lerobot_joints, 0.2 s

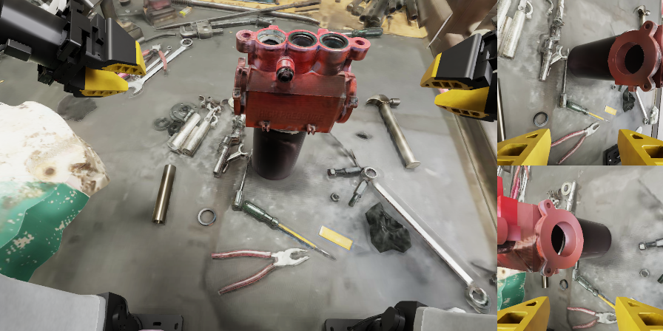R joints -24 86 101 -86 -42 -3, 307 -243 328, 48 52 -71, -5 -79 -61, 44. L joints 13 93 108 -91 41 4, 322 195 323, 34 -58 -74, -4 -79 61, 44. Camera 33 21 546, 54 -1 -84, 2 -100 2
{"right_j1.pos": -24.1, "right_j2.pos": 86.4, "right_j3.pos": 100.9, "right_j4.pos": -86.3, "right_j5.pos": -41.8, "right_j6.pos": -3.5, "right_grip.pos": 47, "left_j1.pos": 13.4, "left_j2.pos": 92.9, "left_j3.pos": 108.1, "left_j4.pos": -90.8, "left_j5.pos": 40.5, "left_j6.pos": 3.9, "left_grip.pos": 47}

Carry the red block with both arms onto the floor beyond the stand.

{"right_j1.pos": -25.9, "right_j2.pos": 86.9, "right_j3.pos": 97.2, "right_j4.pos": -81.2, "right_j5.pos": -56.5, "right_j6.pos": 3.0, "right_grip.pos": 47, "left_j1.pos": 12.4, "left_j2.pos": 96.9, "left_j3.pos": 109.3, "left_j4.pos": -88.9, "left_j5.pos": 55.1, "left_j6.pos": -0.9, "left_grip.pos": 47}
